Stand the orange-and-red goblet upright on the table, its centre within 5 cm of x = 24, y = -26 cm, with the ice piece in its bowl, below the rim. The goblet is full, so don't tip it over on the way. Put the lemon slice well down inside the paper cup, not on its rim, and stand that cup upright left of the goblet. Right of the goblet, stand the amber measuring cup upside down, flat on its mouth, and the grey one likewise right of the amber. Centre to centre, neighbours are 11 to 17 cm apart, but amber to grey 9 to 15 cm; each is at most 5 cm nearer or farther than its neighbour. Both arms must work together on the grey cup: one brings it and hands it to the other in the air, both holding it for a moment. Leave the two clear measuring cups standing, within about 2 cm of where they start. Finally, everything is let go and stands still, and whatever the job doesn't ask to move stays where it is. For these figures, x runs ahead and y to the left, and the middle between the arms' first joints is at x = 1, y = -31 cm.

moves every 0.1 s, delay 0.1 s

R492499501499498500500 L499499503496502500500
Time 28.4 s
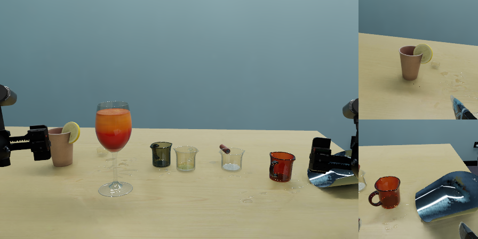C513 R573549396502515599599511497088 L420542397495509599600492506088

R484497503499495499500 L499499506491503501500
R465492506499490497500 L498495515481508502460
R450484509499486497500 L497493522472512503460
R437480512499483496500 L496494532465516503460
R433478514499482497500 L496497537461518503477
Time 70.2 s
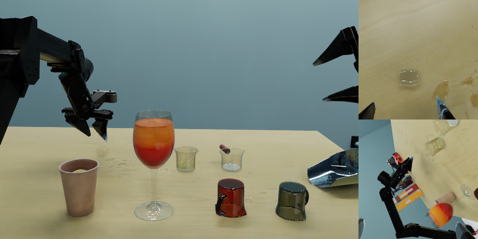C513 R567517414422542547506579439082 L437564471521591536588499453057

hold
L501504502
L501509504
L503520509500499500500
L506529512
L507530512
L506527512
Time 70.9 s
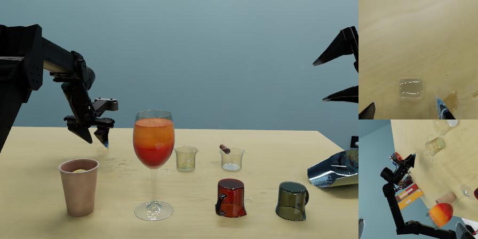C513 R567517414422542547506579439082 L437572474521591536588498453057

L503515509
L502506506
L501501503500499501460
L500501502500499501460
L499501500499499501460
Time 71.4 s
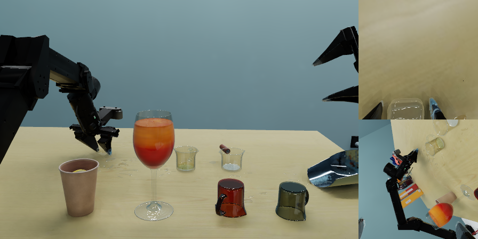C513 R567517414422542547506579439082 L439577477521591536588498453037

L499501499499499501472
L499499499499499501472
L499496499499499501472
L501486496
L503477493
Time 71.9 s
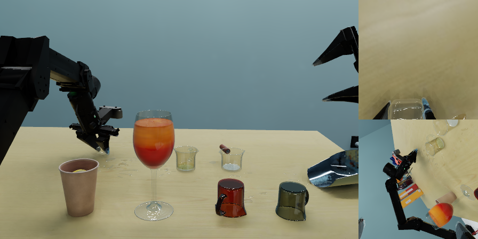C513 R567517414422542547506579439082 L439576477521591536588498453029

L511465480
L517453471500499501490
L526448459
L530451450498499501490
L530455445497499501490
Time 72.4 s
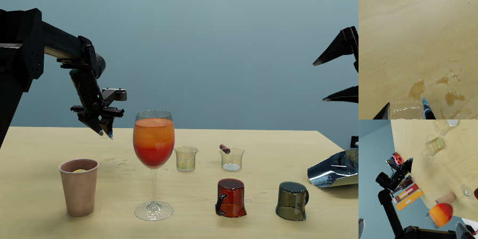C513 R567517414422542547506579439082 L446559464520592534589499454029

L529456444498499501490
L529459442497498502490
L528461442497498502490
L528465440497498502490
L528468438496498502490
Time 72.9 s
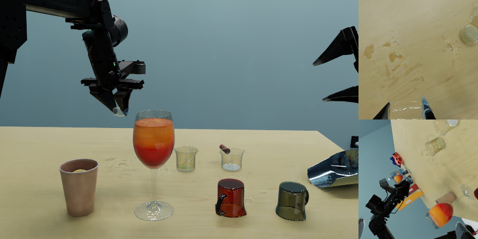C513 R567517414422542547506579439082 L462539439518593532588499453029

L528471436496497502490
L527474435496497502490
L526478435496497502490
L525481434496497503490
L520486444497497503490
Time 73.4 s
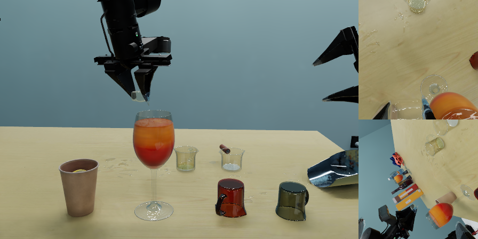C513 R567517414422542547506579439082 L478525408517595527588498452029

L515489454498496502490
L507494474499496502490
L501496488500497502490
L497498497
L498499499
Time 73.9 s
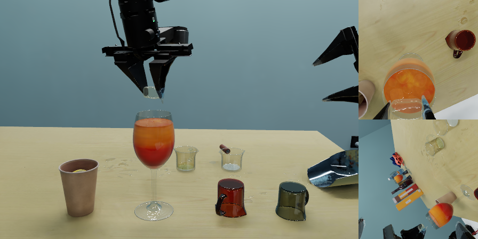C513 R567517414422542547506579439082 L485522393514596524589498454029

L498499501
L497499501
L497500501
L497500501
hold
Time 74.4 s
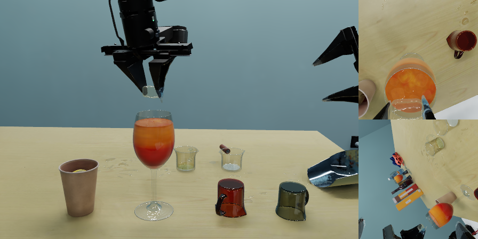C513 R567517414422542547506579439082 L485521393514596525589499455029

hold
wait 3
L501502500
L502505500
L504511501
L505515502
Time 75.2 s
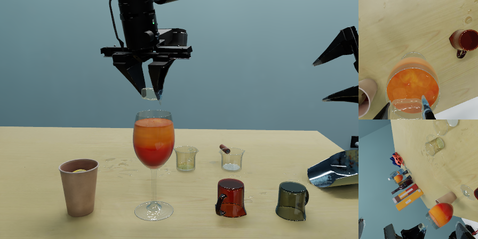C513 R567517414422542547506579439082 L484523393512596524589500455029

L504518502
L504519502
L503516502
L503513503
L502507502
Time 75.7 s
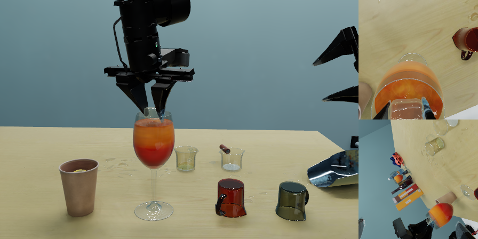C513 R567517414422542547506579439082 L485532393512596524589500455029

L502503501
L501500501501500498514
L501499501501500499507
L501499500500500499505
hold
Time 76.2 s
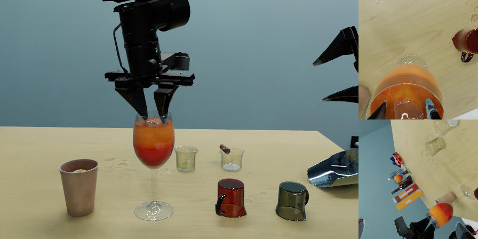C513 R567517414422542547506579439082 L485533393513596525589500455037

hold
hold
L501494499
L501489499
L499477497
L497469495
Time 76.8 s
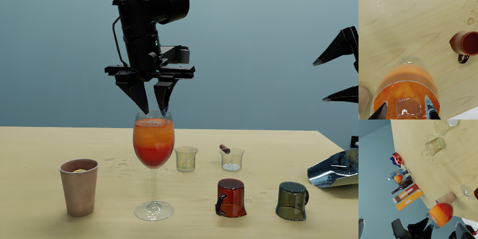C513 R567517414422542547506579439082 L486529393514596526589499455036

L496467494
L495472494
L495484495498500502500
L496494496
L498500498
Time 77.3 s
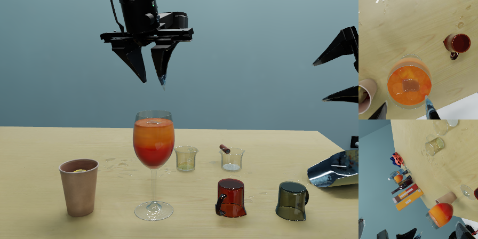C513 R567517414422542547506579439082 L485515392515595526589498455036

L500502499
L500502499
L500502499
L500502500
L500502500
hold
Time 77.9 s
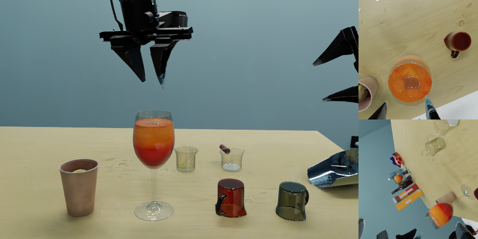C513 R567517414422542547506579439082 L485515392514596526590499455036

hold
hold
hold
hold
hold
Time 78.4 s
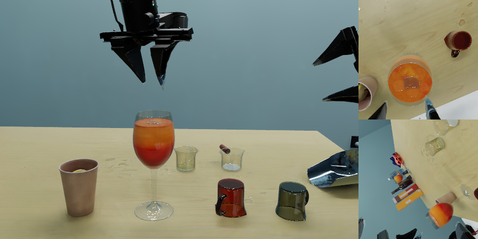C513 R567517414422542547506579439082 L485516392514596525589499455036

hold
hold
hold
hold
hold
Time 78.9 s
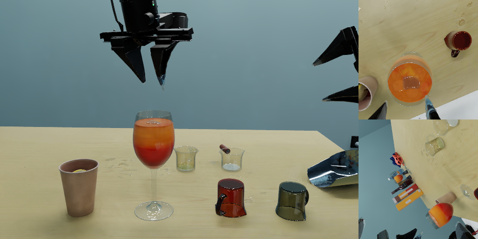C513 R567517414422542547506579439082 L485516392514596525589499455036

hold
hold
hold
hold
hold
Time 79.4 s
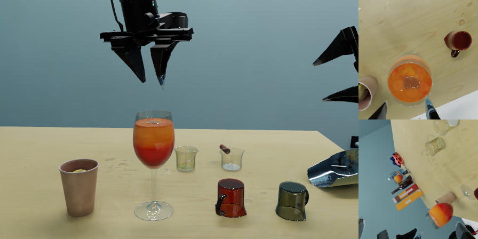C513 R567517414422542547506579439082 L485516392514596525589499455036

done
